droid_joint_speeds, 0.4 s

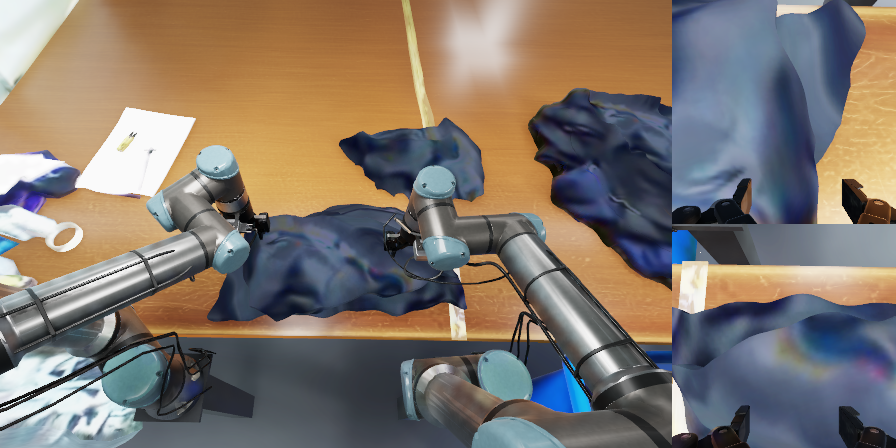R joints 95 -107 131 -113 -91 5, 317 -222 161, -1 -1 -100, -1 100 -1, 74. L joints 47 -100 126 -116 -90 -44, 366 217 157, 1 1 -100, -1 100 1, 75. Camera -100 -21 1004, 51 -1 -86, 1 -100 1

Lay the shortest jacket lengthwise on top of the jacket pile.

[0.00, -0.05, -0.11, 0.16, 0.00, 0.00, 0.14, 0.00, -0.06, -0.11, 0.17, 0.00, 0.00, 0.14]
